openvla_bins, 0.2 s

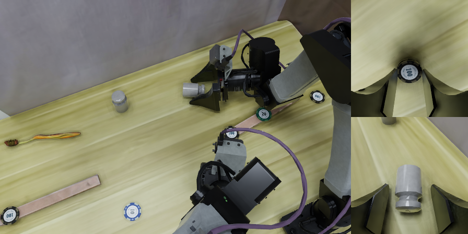R 51 -72 794, -98 4 19, 5 -89 44, 66. L 90 180 664, 6 -6 100, 99 13 -5, 39. Camera 702, 0 -43 -90

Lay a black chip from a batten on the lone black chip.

128 127 128 129 128 128 190 128 128 128 128 128 128 75
